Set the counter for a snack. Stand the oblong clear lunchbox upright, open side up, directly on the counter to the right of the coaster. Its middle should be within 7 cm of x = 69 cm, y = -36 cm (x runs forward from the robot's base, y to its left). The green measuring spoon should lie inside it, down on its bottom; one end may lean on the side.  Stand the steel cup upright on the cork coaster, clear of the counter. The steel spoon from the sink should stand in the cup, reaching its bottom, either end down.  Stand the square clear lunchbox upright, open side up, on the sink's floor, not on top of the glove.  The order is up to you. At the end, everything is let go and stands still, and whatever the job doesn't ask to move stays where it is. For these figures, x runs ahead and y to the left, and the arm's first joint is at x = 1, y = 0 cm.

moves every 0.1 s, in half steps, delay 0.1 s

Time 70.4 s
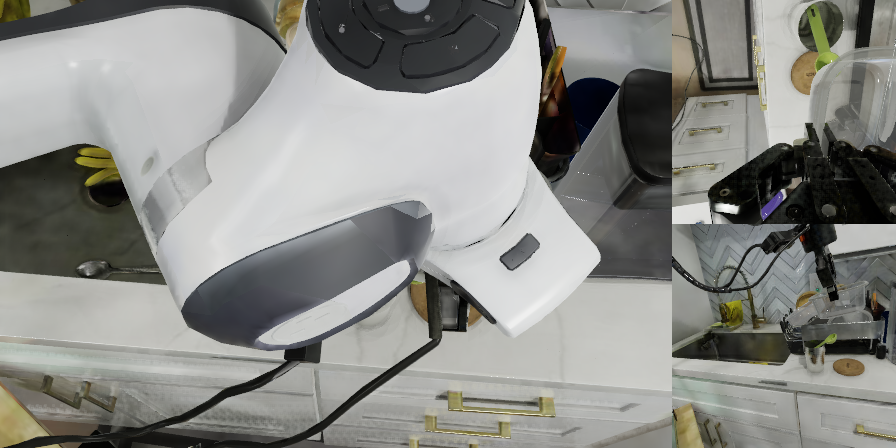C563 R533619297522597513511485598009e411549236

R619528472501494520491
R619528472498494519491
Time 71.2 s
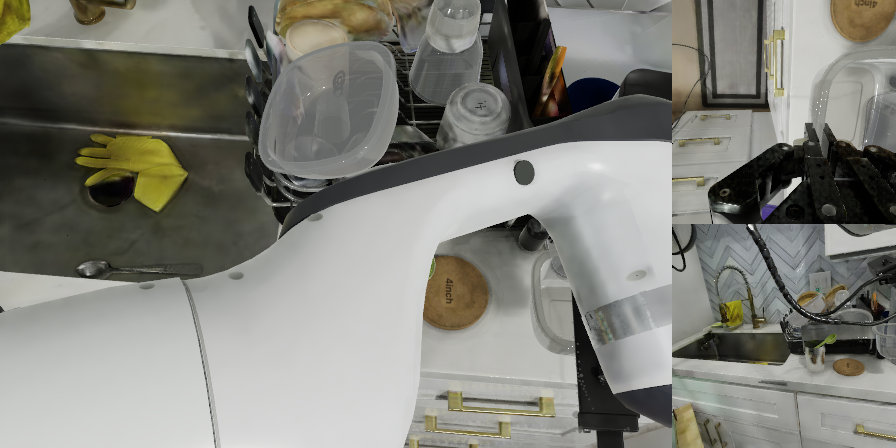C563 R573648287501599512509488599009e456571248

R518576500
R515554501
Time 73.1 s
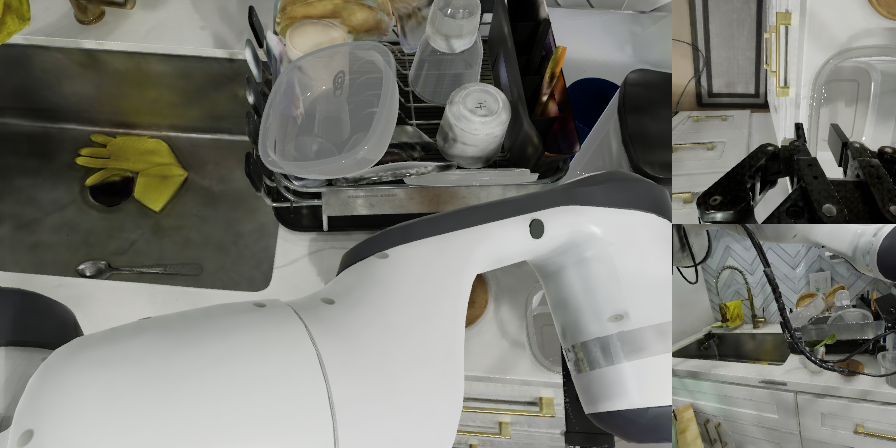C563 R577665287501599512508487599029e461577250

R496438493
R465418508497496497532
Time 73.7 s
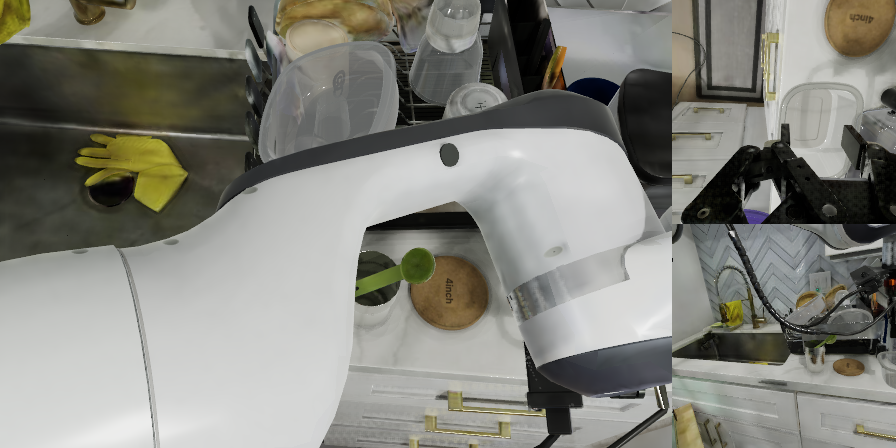C563 R563646294508599511502489599056e446563248

R389470550496490482500
R388484549496490482500
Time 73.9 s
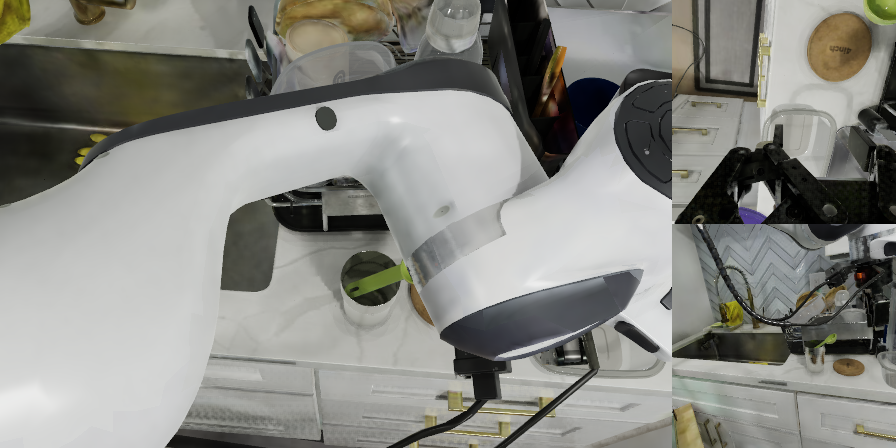C563 R551642299513599510498490599062e434556246

R386492547495490481500
R397500542496490482500
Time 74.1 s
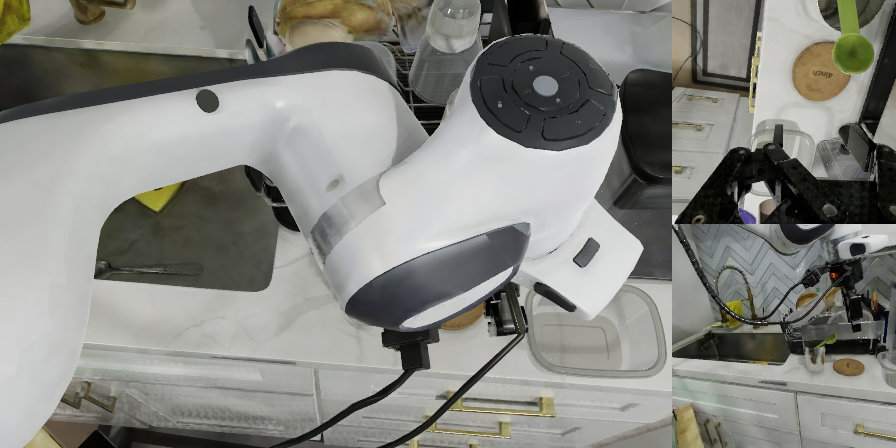C563 R540640305519598510493492599062e424552243

R410504535496492484500
R444504523498496490500
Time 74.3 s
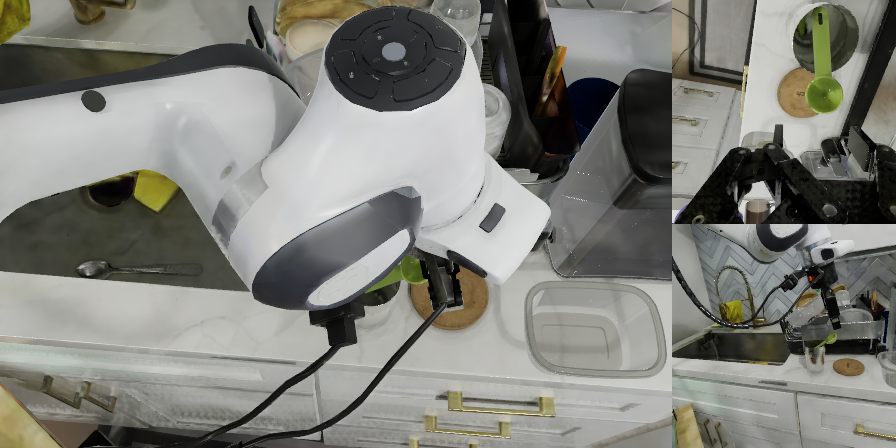C563 R527640311525596509488494599062e415550240

R462504515498498492500
R488500503
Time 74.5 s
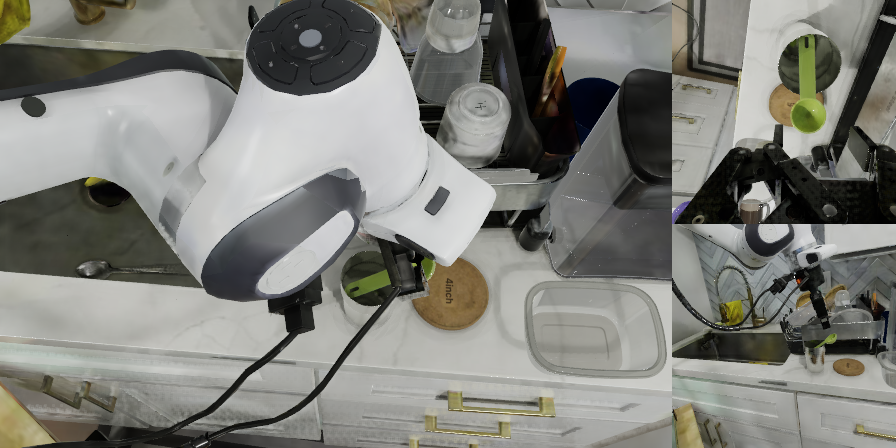C563 R523641312527596509487494599062e412549238

R494500501
hold
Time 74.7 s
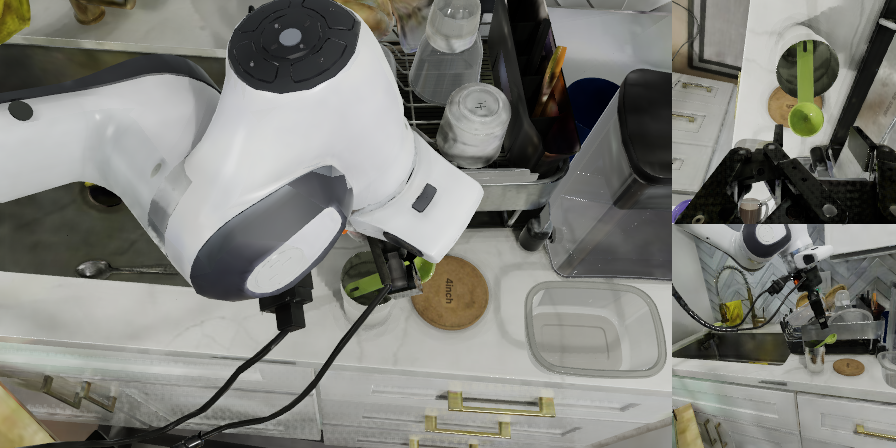C563 R522641313528596509487495599062e411549238

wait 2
R508522500500496500500
R517546502500494500500
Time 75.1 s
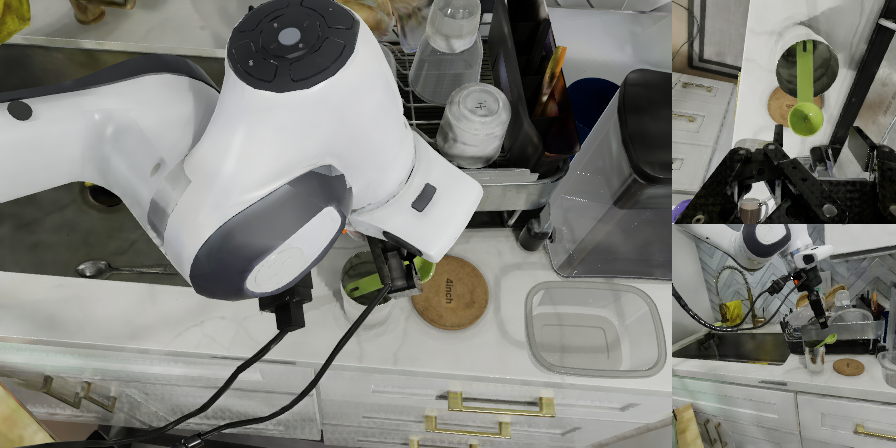C563 R522641313528596509486495599062e412549238

R526562504500494500500
R524560507500494500500
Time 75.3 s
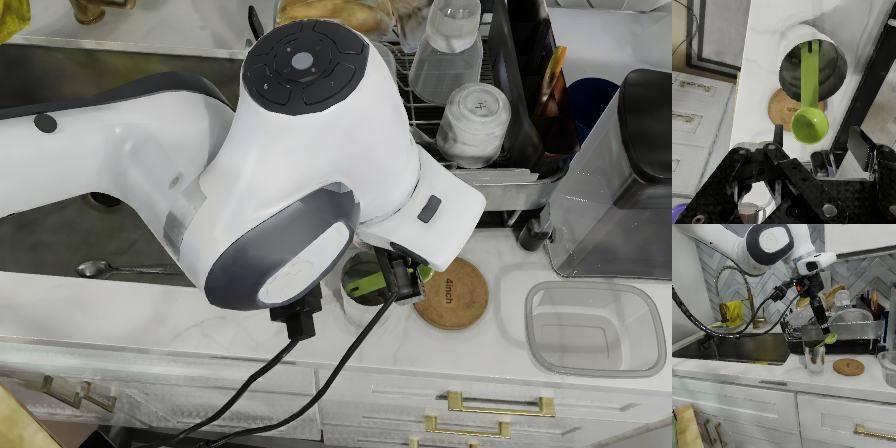C563 R525649313528596509484495599062e415550241

R515538505
R511528502
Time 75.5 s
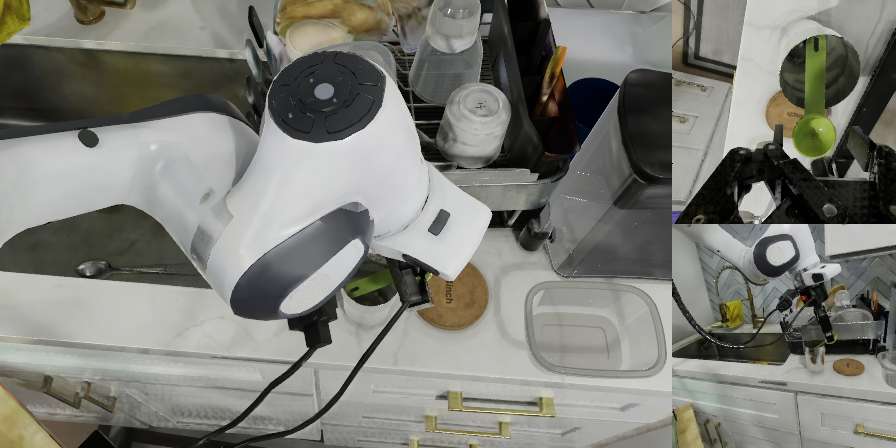C563 R526653313527596509483495598062e418550242

R506512501500498500460
R504504499500498498460
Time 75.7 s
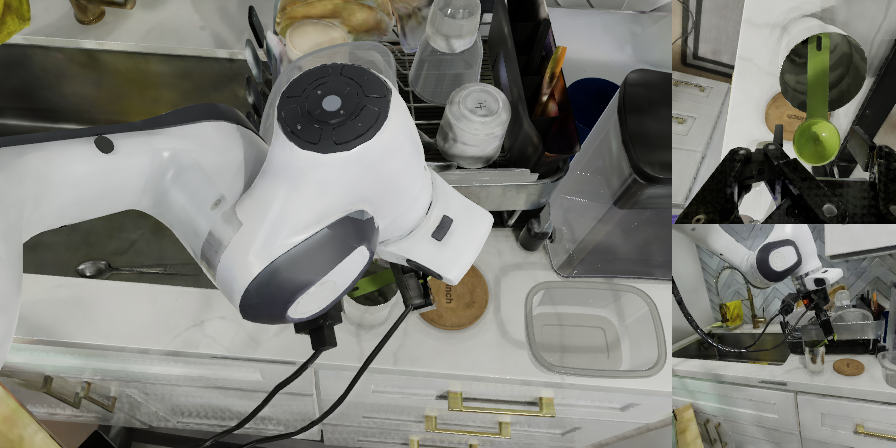C563 R527655314527596510482495598060e419551243

R502498500500500498460
R500500500500500500460
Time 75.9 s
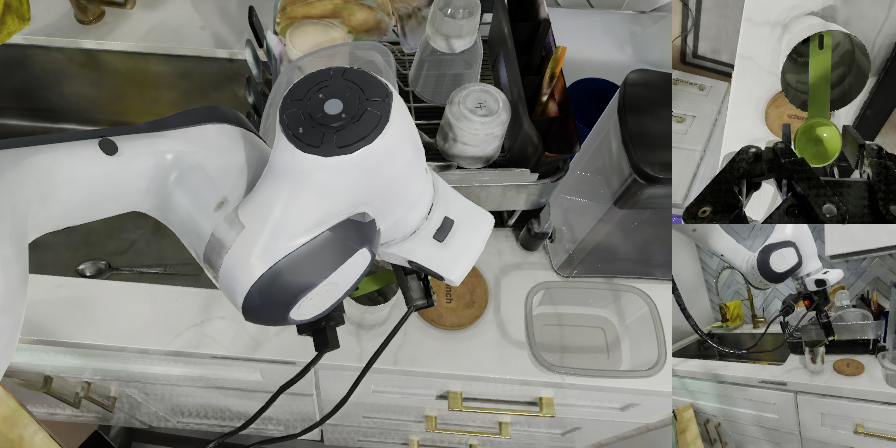C563 R527655314528596510482495598046e420551243

R498500500500500500460
R498500500500500500460
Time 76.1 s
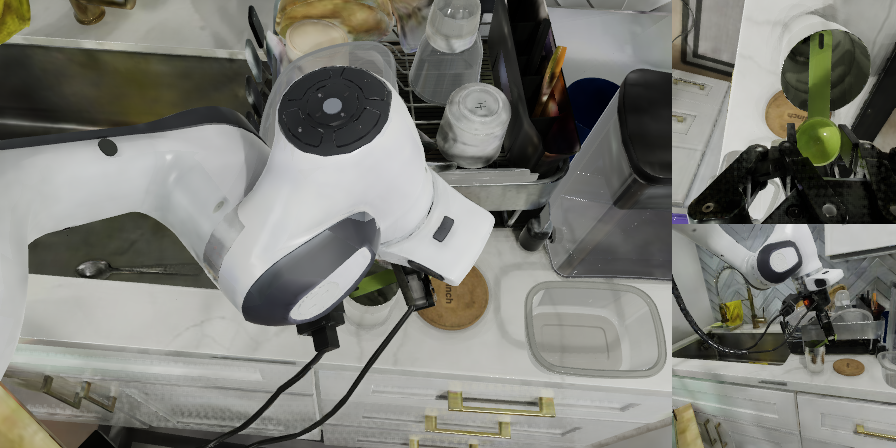C563 R527655314528596510482495598042e420551243

R498500500500500500460
R500502498
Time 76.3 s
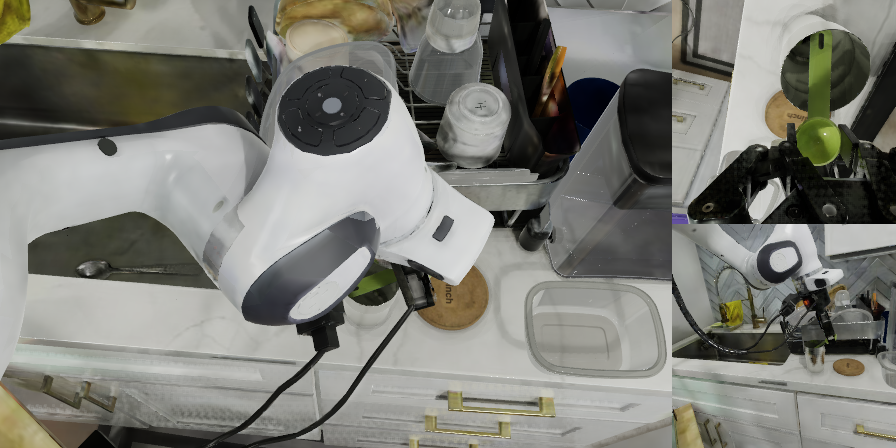C563 R527655314528596510482495598042e419551243

R508470500
R517438502
R545422492501504504490
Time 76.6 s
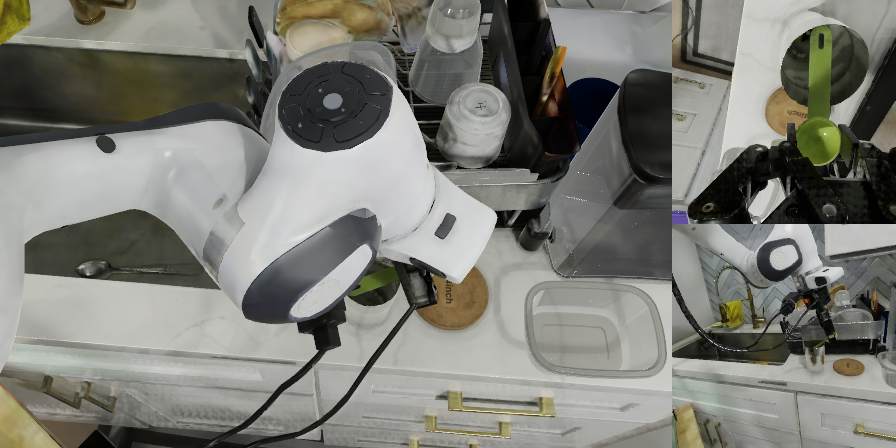C563 R529649314529595510482495598042e419551242

R569434478500510508490
R604472462498514511490
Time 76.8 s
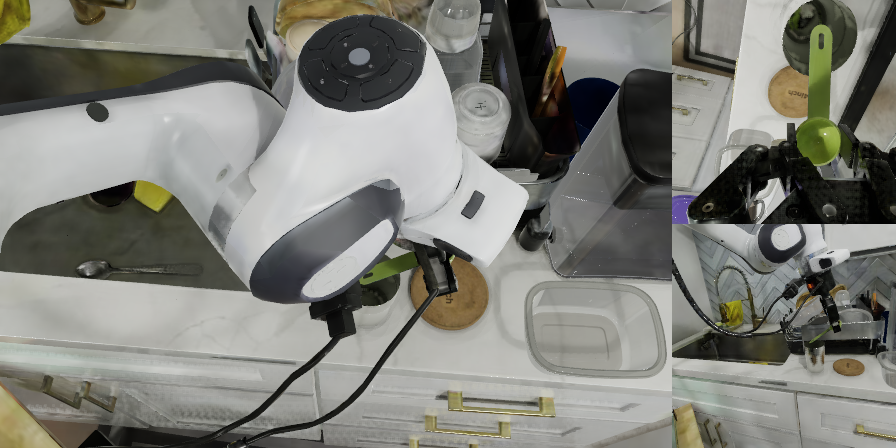C563 R535641311527596509486495599042e421551243

R618496458499518513490
R624508459499518513490
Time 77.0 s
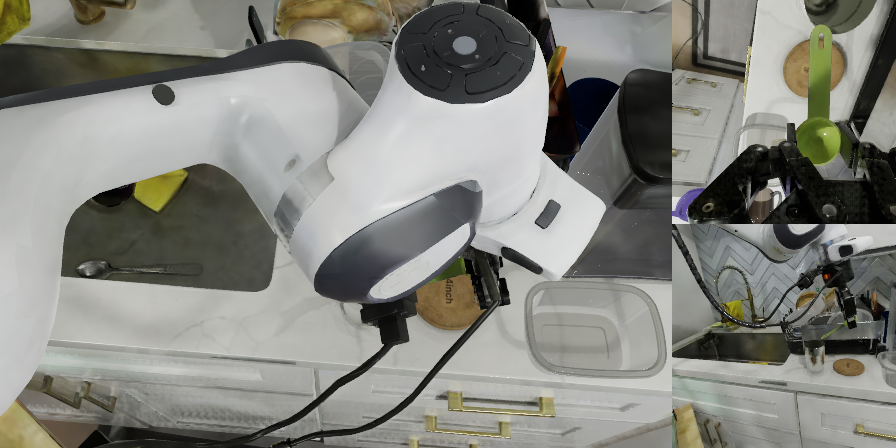C563 R547641306523597507494495600042e429554246

R625504463500516510490
R624508477500512510490
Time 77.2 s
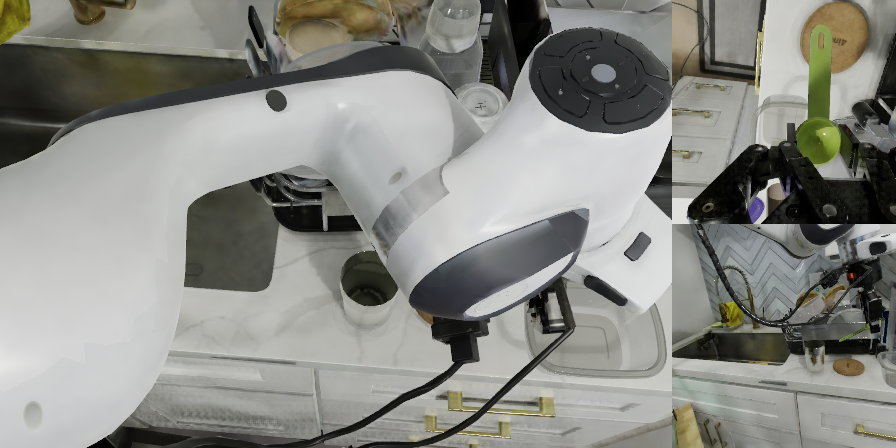C563 R557642302520598505499495600042e437558249

R627520483500510508490
R618538493499508506490
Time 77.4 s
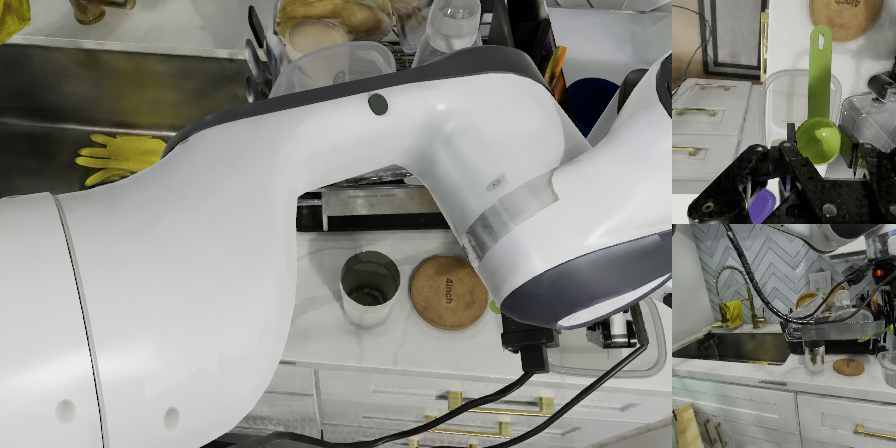C563 R570643299518598505504495600042e447565252

R604548498
R561576504
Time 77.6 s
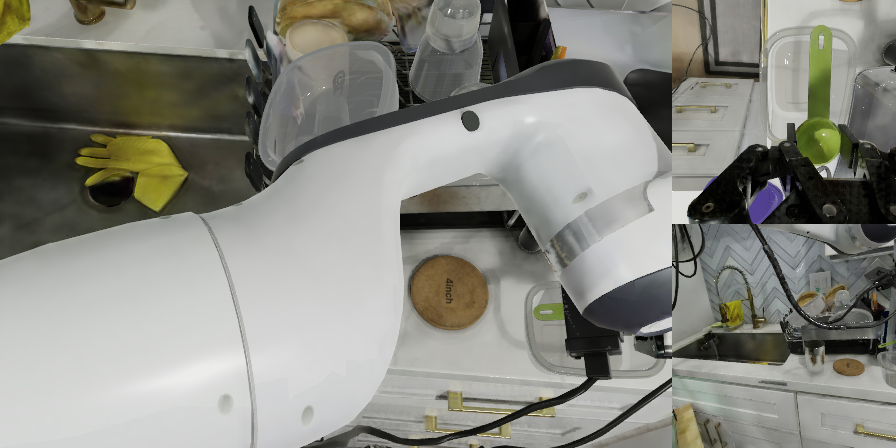C563 R584650298516599504507495600042e460578255

R526598506500502502490
R502588508
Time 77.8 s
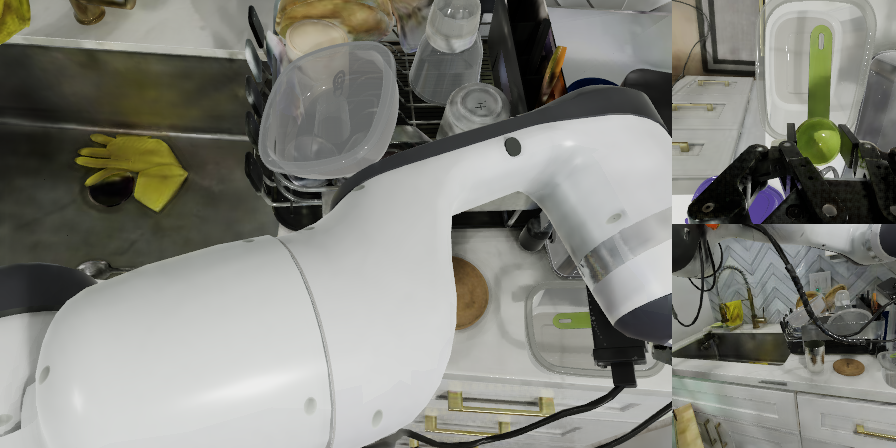C563 R587660299514599504507495600042e464584257

R501564504
R500540500
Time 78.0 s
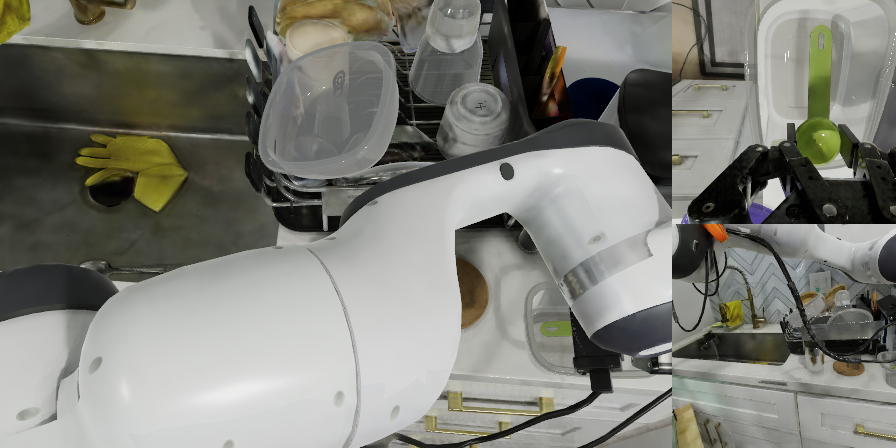C563 R587666299515599504507495600042e465585257

R500534502
R503518503
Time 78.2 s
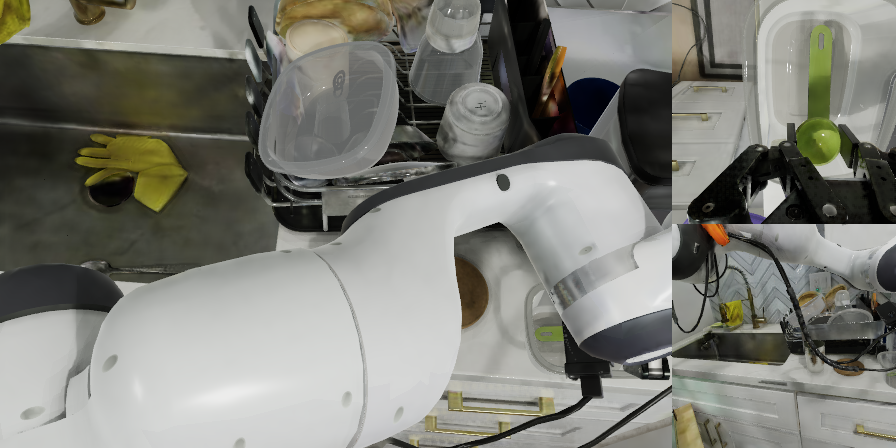C563 R587671299515599504508495600042e466585257

R503506503
hold
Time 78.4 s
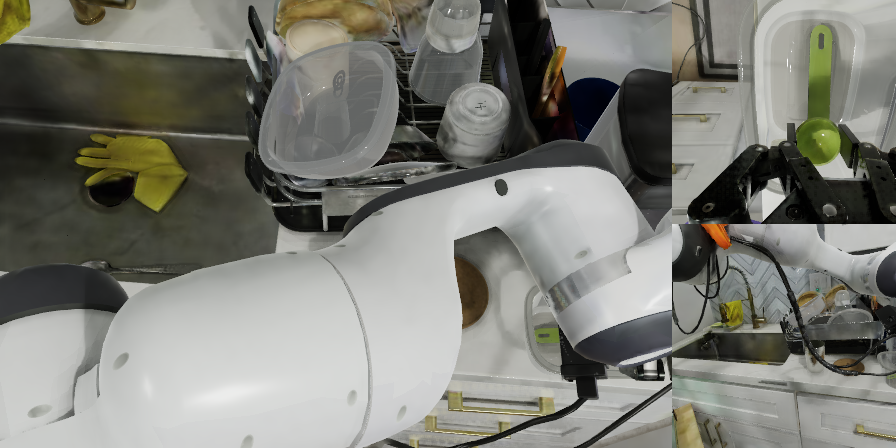C563 R587672299515599504508495600042e466586257

hold
hold
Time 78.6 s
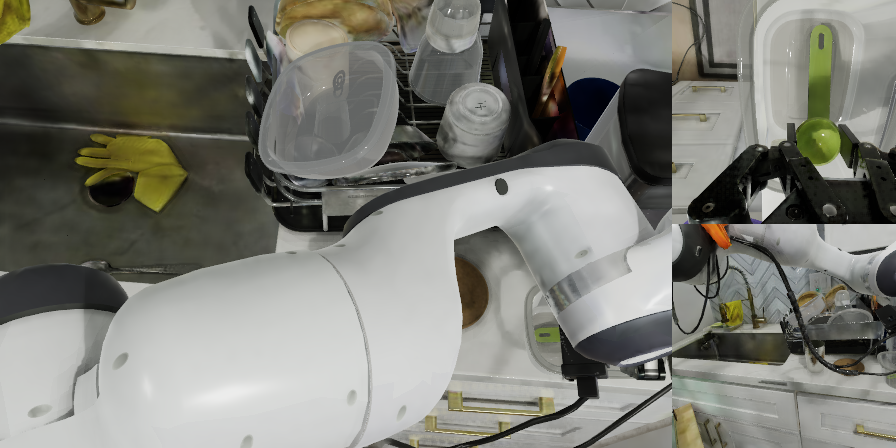C563 R587672299515599504508495600042e466586257

hold
R500500500500500500514
R500500500500500500509
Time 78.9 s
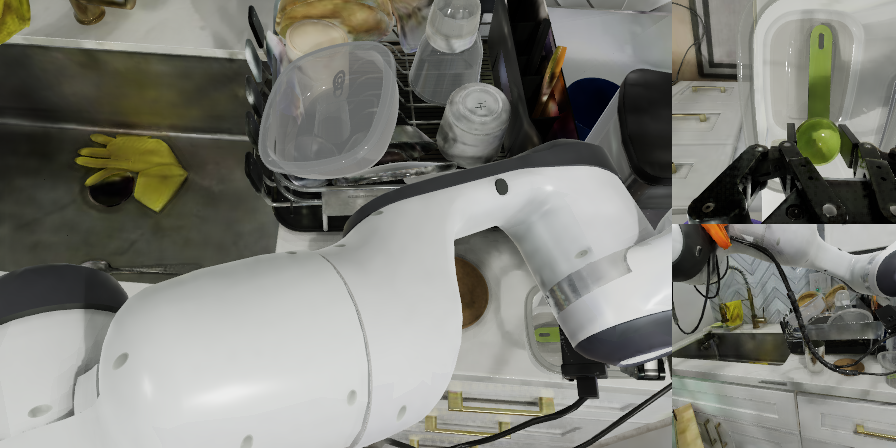C563 R587672299515599504508495600042e466586257

R500500500500500500509
hold
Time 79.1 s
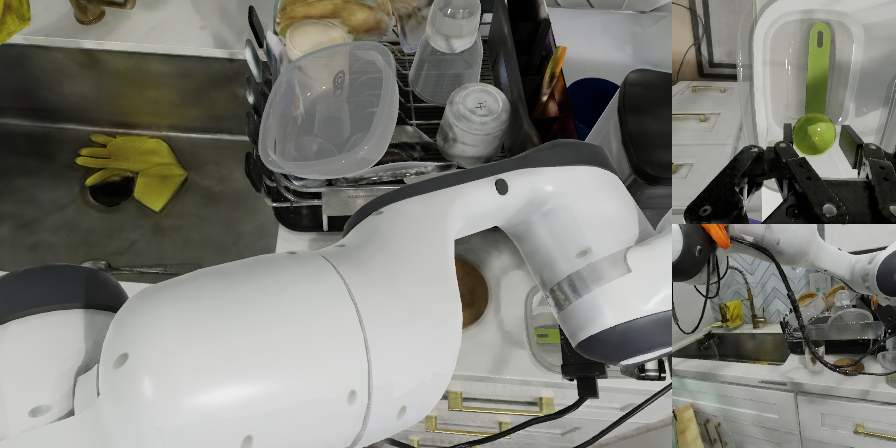C563 R587672299515599504508495600049e466586257

R496466499
R491434498
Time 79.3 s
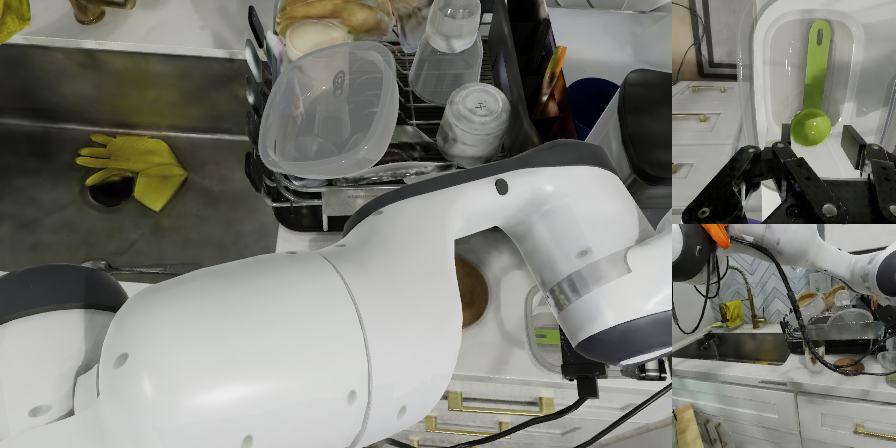C563 R587671299515599504508495600051e465585257

R461410499498498500512
R438414500498496500512
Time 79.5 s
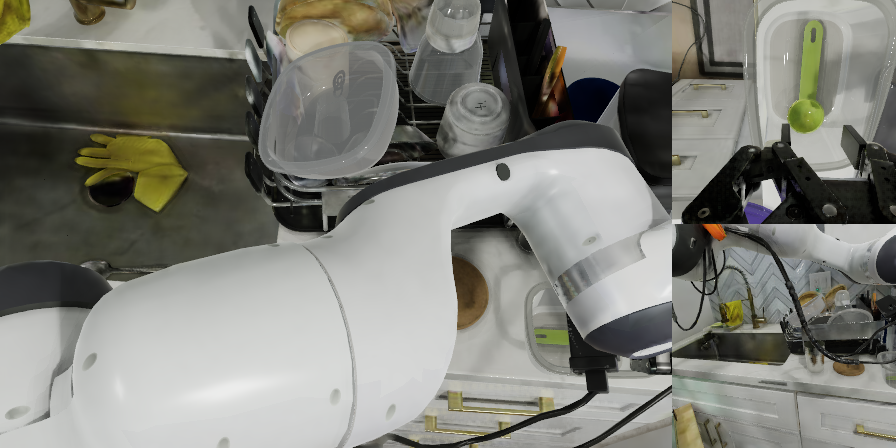C563 R586663299515599504507495600052e463582257

R403444506498496499509
R381466507498496499500
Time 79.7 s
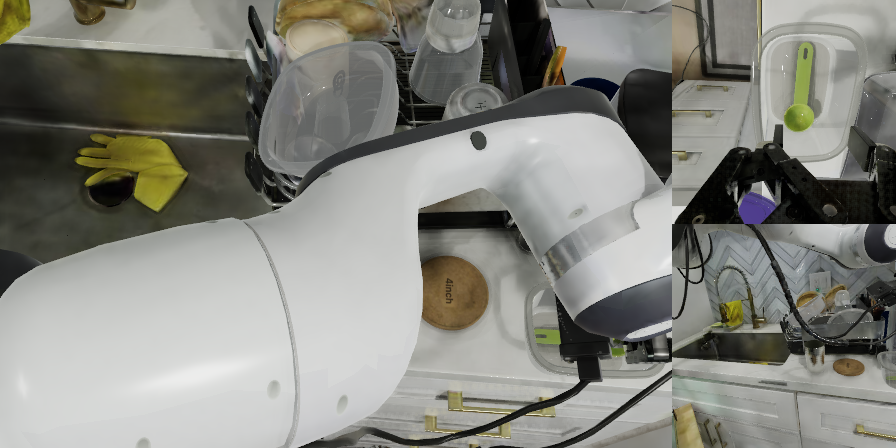C563 R578654300515599504505495600062e457574255

R367482512498494499500
R370480514498494499500
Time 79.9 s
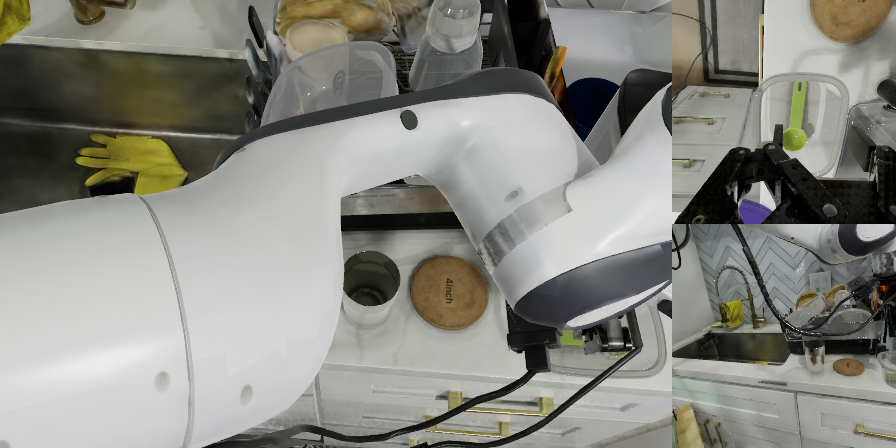C563 R565651302515599504503496600062e447565253

R372484515498492499526
R371490518495492497526
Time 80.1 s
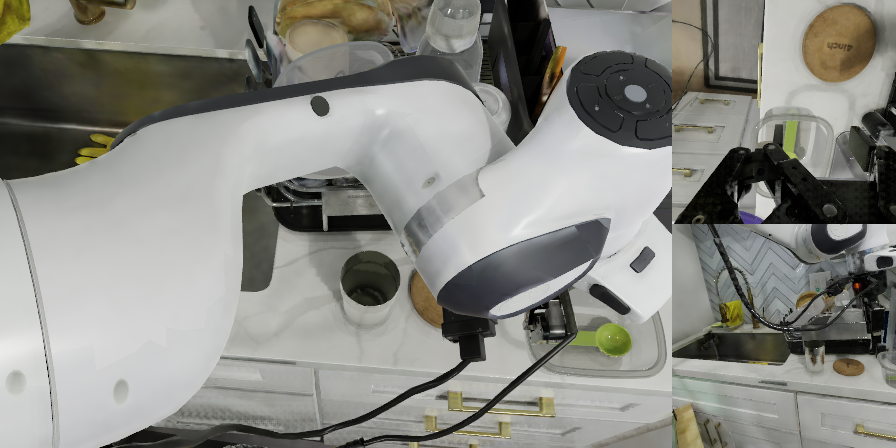C563 R552648304514599503500497600063e437558250

R371498520495492497523
R372500522497492497514
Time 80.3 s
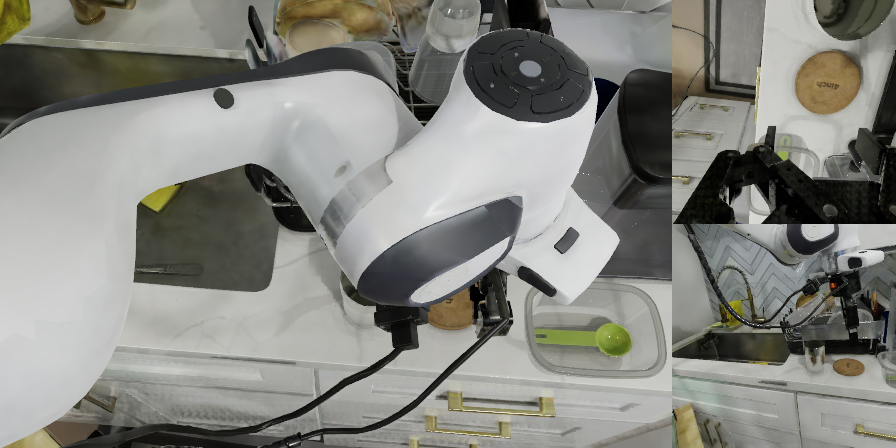C563 R538647306515599502497498600078e428554246

R386502520498492499505
R397504518497492497500
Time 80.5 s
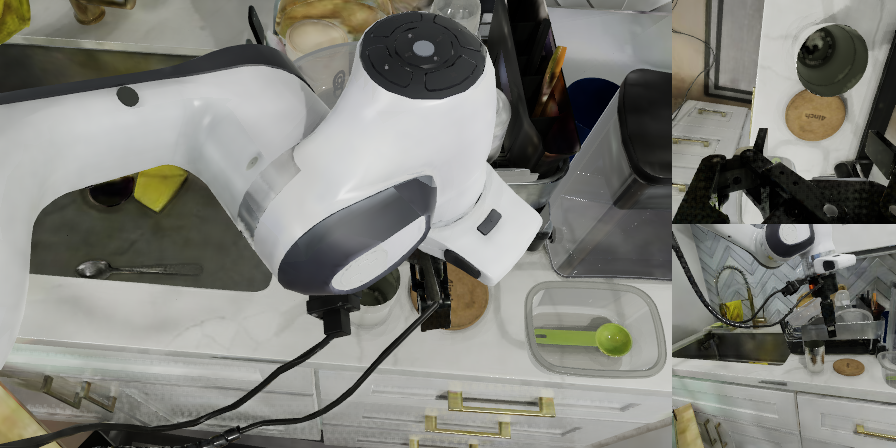C563 R522647309515599502493499600088e418550242

R433504511
R456504504500498498500
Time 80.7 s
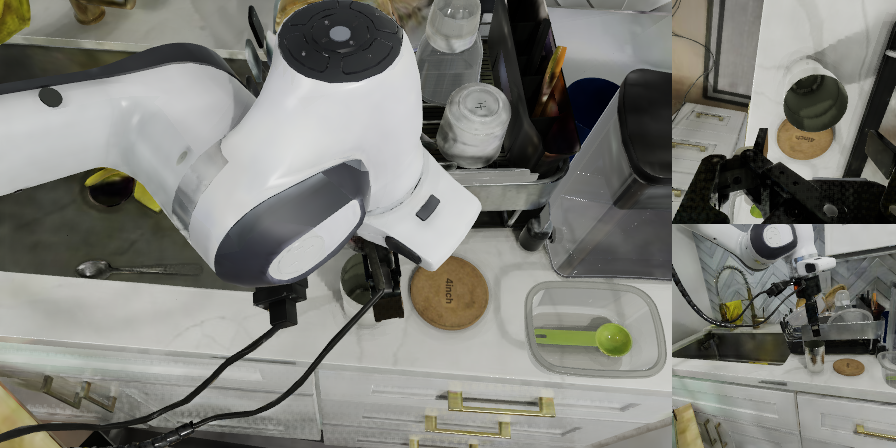C563 R515647311515599502491500600088e414549240

R484500500
R494500499
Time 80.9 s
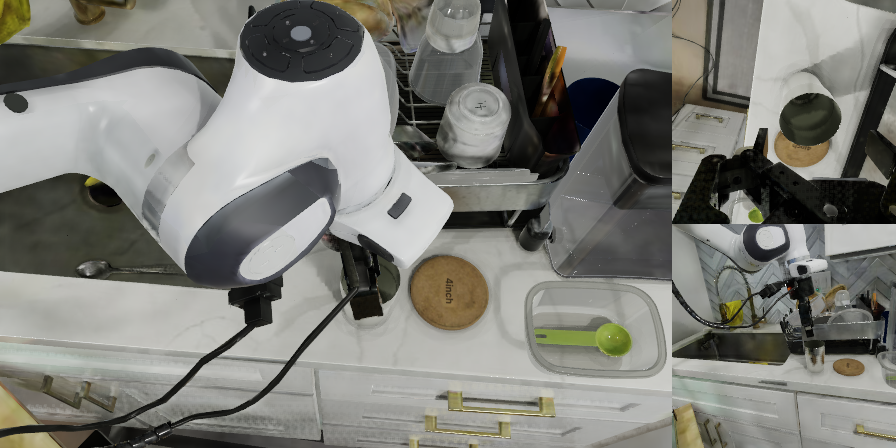C563 R512648311515599502491500600088e412549238

hold
hold
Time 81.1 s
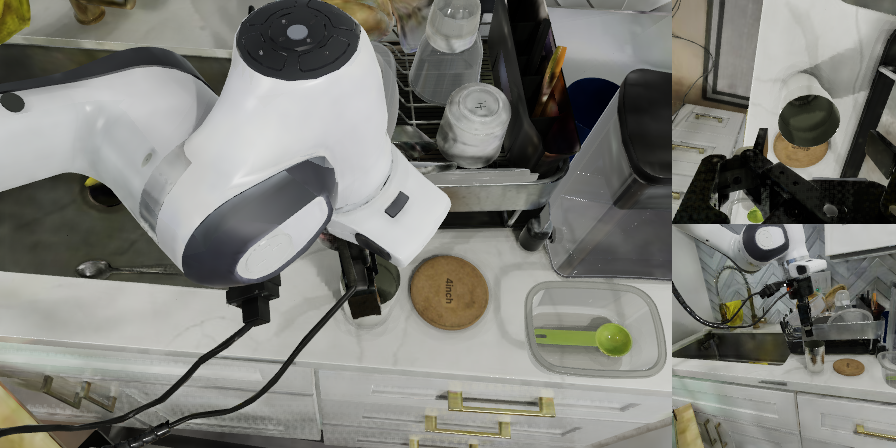C563 R511648311515599502491500600088e412549238

hold
R502526500
R506552499
R513566501
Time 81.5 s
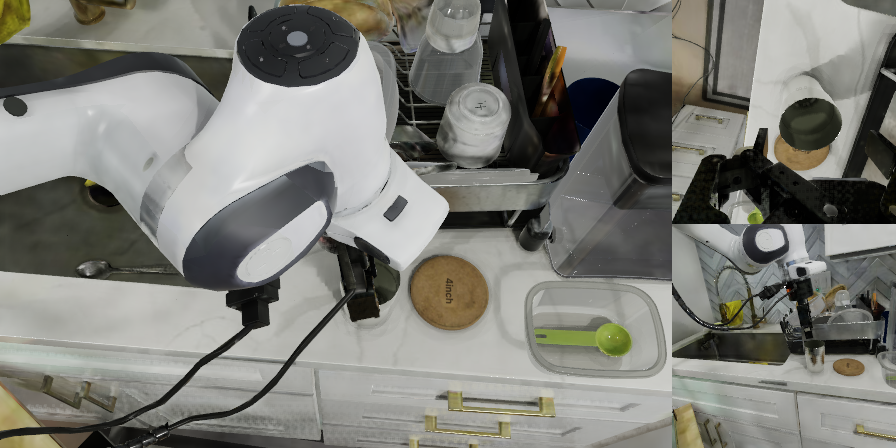C563 R511652311515599502491500600088e413549240

R513560501
R508538500
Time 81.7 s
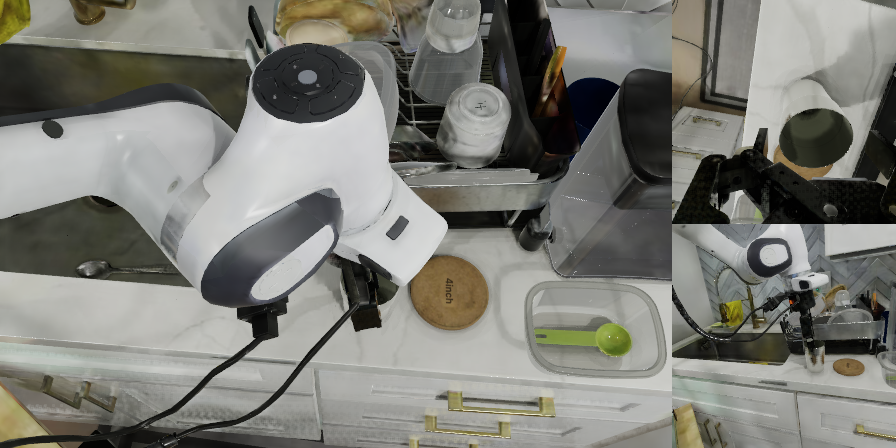C563 R512658311515599502491500600088e415550241

R506528501
R504514501498500499460
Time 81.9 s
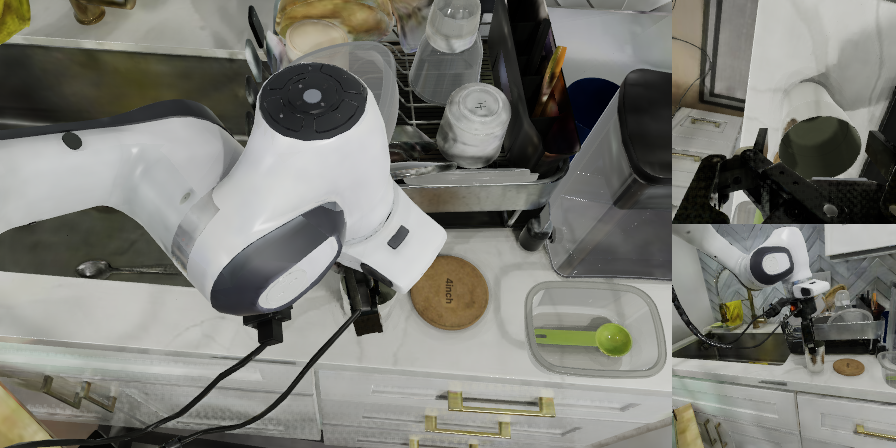C563 R513662311515599502491500600088e417550242

R502506500498500499460
R502500501500500498460
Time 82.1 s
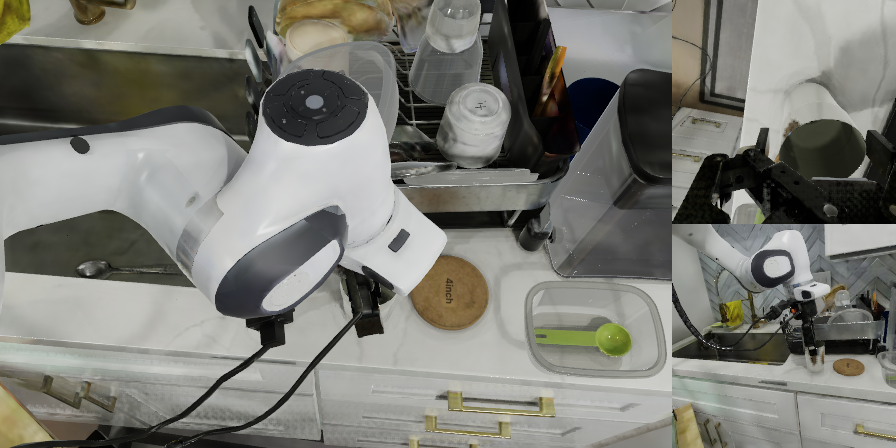C563 R513663311516599501491500600075e418550243

R502500500500500500460
R500500500500500500460
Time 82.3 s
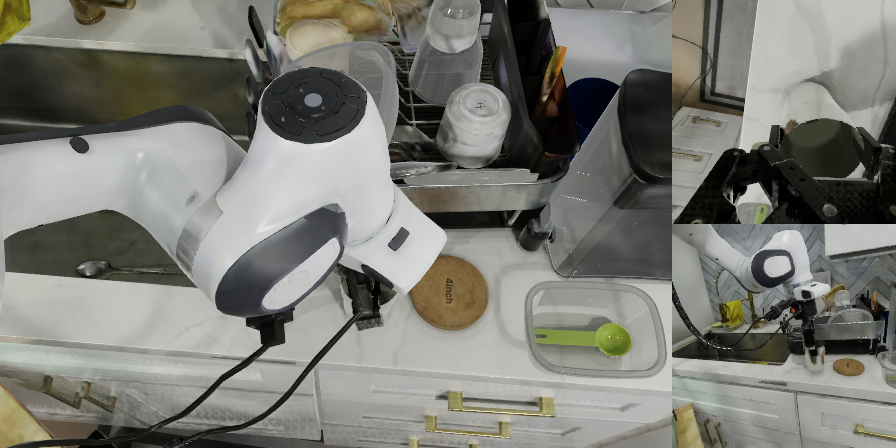C563 R513663311516599501491500600068e418550243

R500500500500500500460
R502472501500500500460
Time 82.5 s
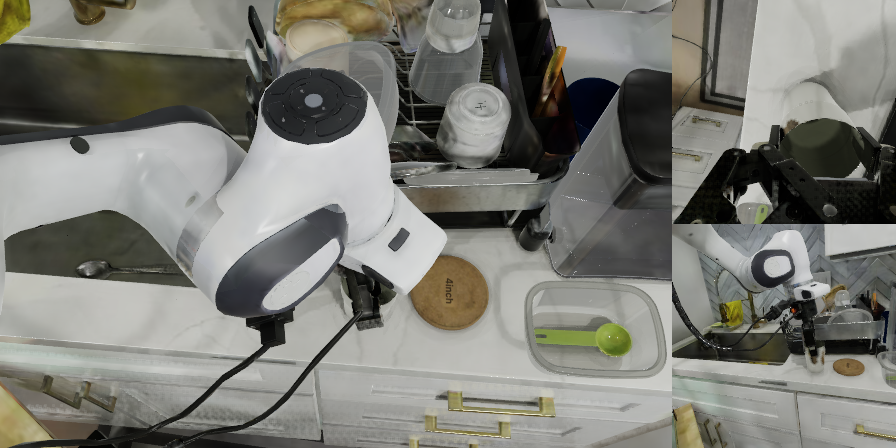C563 R513663311516599501491500600068e418550243

R504442501
R534438506
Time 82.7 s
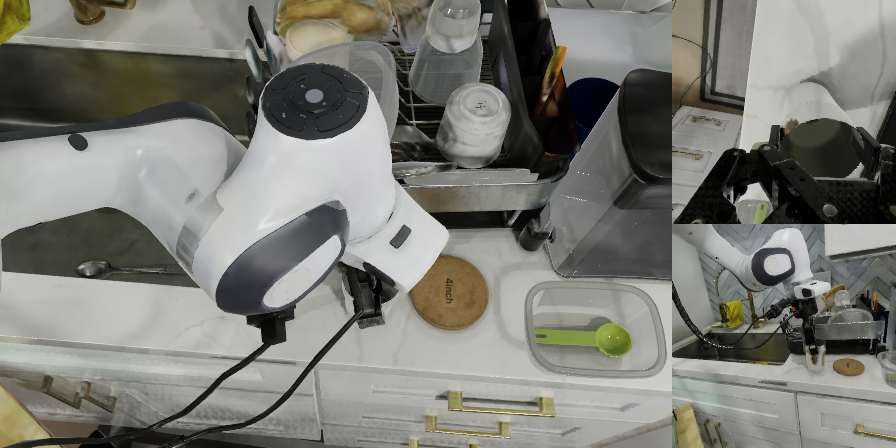C563 R514657311516599501491500600068e417550242

R562458510
R598492516
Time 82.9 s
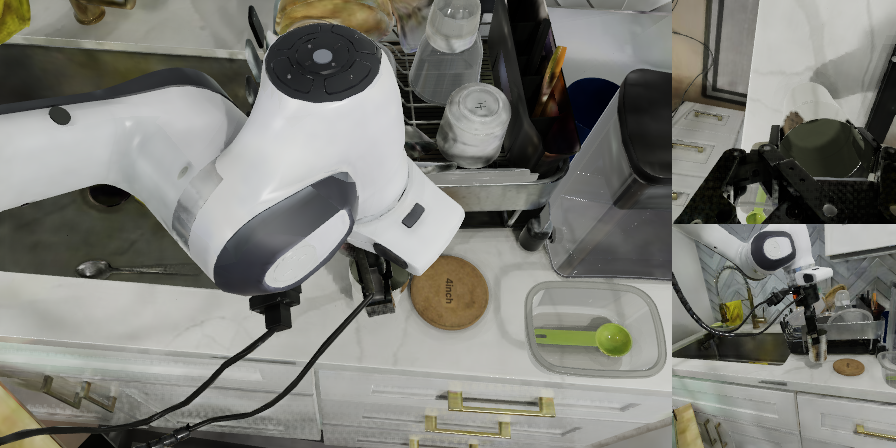C563 R520652312516599501491500600068e419551243

R608502522
R582508518
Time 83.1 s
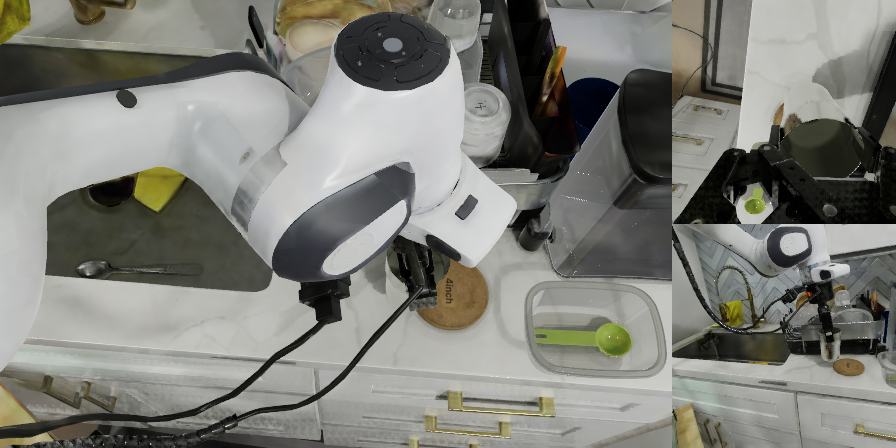C563 R532653314516599501491500600068e426554248

R554512512
R524520507
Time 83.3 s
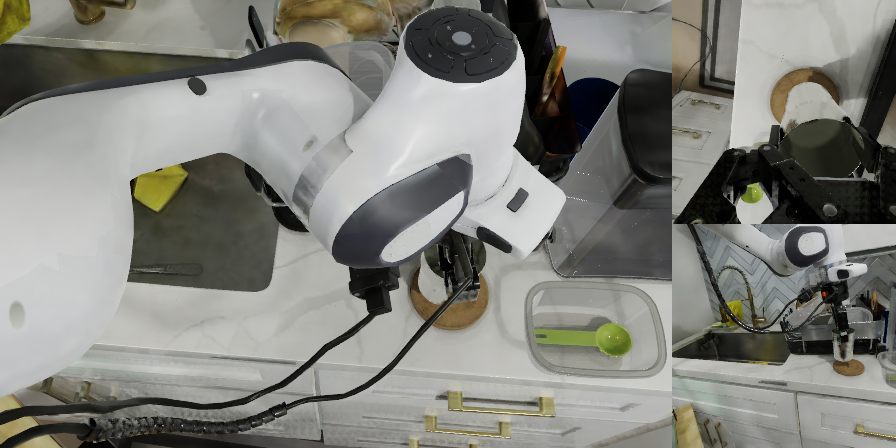C563 R537654315516599501491501600068e431556250

R513526505
R505528503
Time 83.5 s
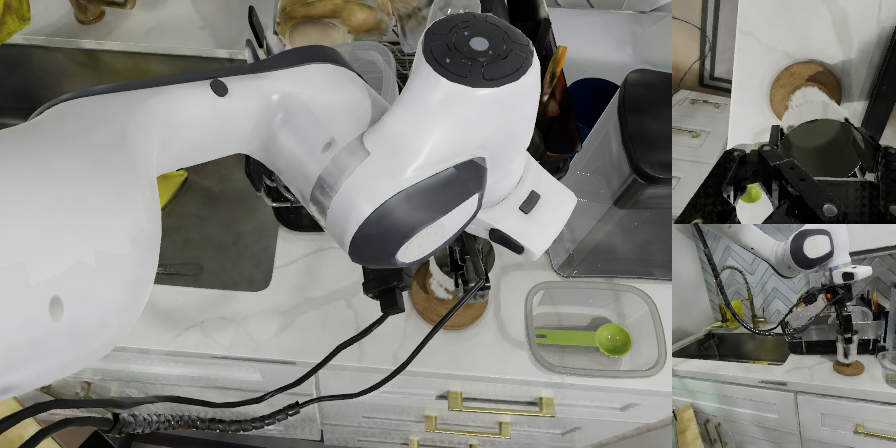C563 R539656315516599501491501600068e433557252

R502524501
R502510501
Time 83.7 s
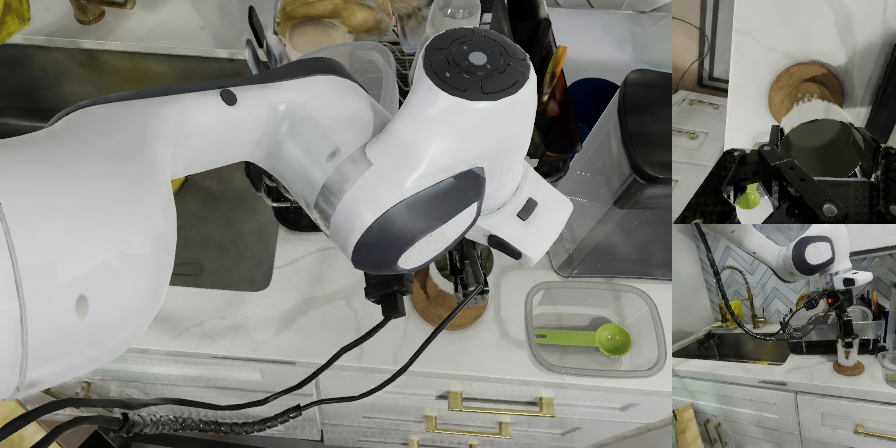C563 R539659315516599501491501600068e434558252

R502504501
hold
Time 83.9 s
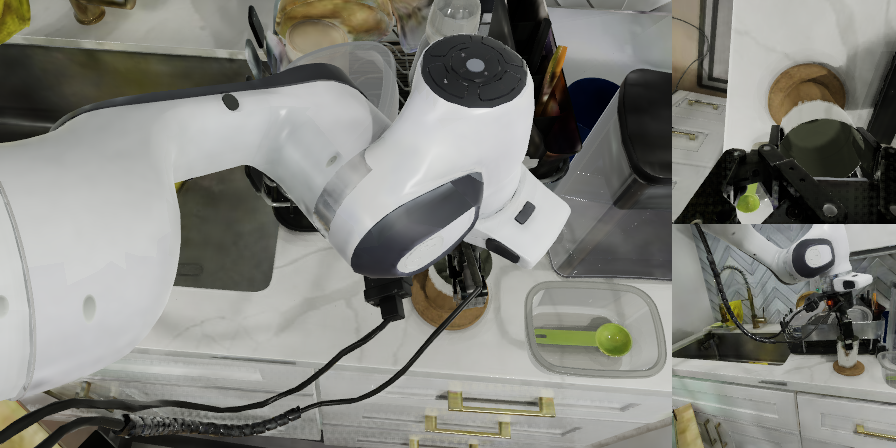C563 R539660315516599501491501600068e434558253

hold
R500500502500500500520
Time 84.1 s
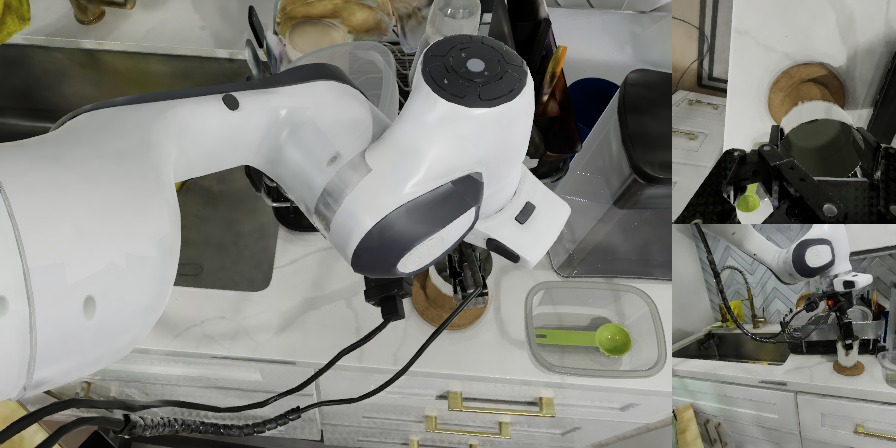C563 R539660315516599501491501600068e434558253

R500500502500500500520
R502500501500500500520
